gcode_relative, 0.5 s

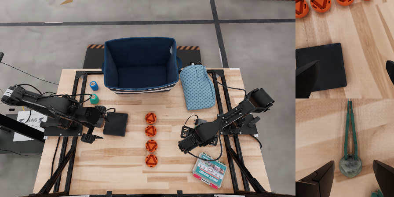R -84 -247 78, 21 -9 -97, -26 -97 3, 46. L -68 229 180, -14 -50 -86, -96 28 0, 79. Camera -301 9 1037, 42 0 -91, -1 -100 -1

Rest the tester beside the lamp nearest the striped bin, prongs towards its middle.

T1 G91 G1 X8.4 Y-1.9 Z-48.6 A0.0 B0.0 C0.0 S46.1
T2 G91 G1 X0.0 Y0.0 Z0.0 A0.0 B0.0 C0.0 S79.8
